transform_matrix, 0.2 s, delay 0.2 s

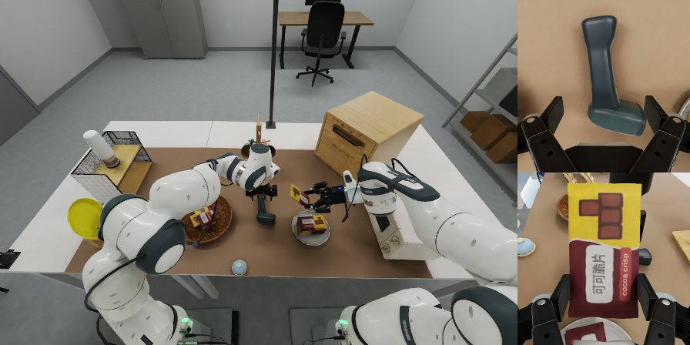R 415 -176 206, 12 88 -45, 99 -14 1, 66. L 488 13 96, 0 -2 -100, -4 -100 2, 87. Camera -81 17 964, 65 1 -76, 1 -100 -1
right matrix: 0.057 0.991 0.124 0.415 0.451 -0.137 0.882 -0.176 0.891 0.005 -0.455 0.206; gripper: 0.066
left matrix: 0.999 -0.035 -0.004 0.488 -0.035 -0.999 -0.024 0.013 -0.003 0.025 -1.000 0.096; gripper: 0.087

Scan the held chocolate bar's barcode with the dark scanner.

right matrix: 0.048 0.993 0.111 0.415 0.404 -0.121 0.907 -0.169 0.913 0.001 -0.407 0.209; gripper: 0.026
left matrix: 0.997 0.076 -0.008 0.492 0.076 -0.997 0.025 0.005 -0.006 -0.025 -1.000 0.099; gripper: 0.088
